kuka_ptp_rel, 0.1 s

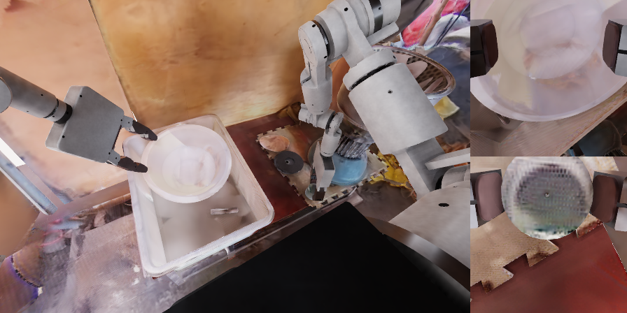R joints -153 -88 -124 104 -127 -26 -125, 342 -634 38, -3 -15 -99, -81 59 -6, 64. L joints -150 -97 139 -89 -44 99 -115, 616 9 383, 25 -39 -88, 64 -61 46, 101. Torso joints 12. Base. Head -29 48. Camera 54 -29 896, 58 -32 -75, -48 -88 0

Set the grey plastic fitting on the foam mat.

R: PTP_REL {A1 -0.47, A2 0.23, A3 0.23, A4 -0.30, A5 0.20, A6 0.23, A7 -0.09}
R: GRIP(64.2)
